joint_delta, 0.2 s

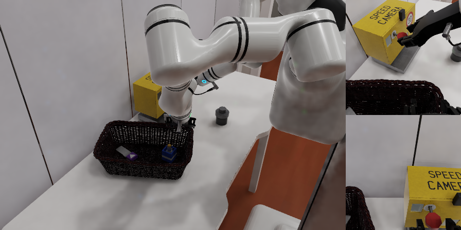R joints 106 110 3 86 45 -80 -48, 423 -18 167, 76 -9 -64, -3 -99 10, 41. L joints -57 -53 1 -110 36 4 68, 320 113 143, 30 -56 -77, -90 -43 -4, 47. Camera -50 783 731, 42 -70 -58, -86 -51 0

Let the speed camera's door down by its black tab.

R511481518555513468517501 L427486541502488498492497
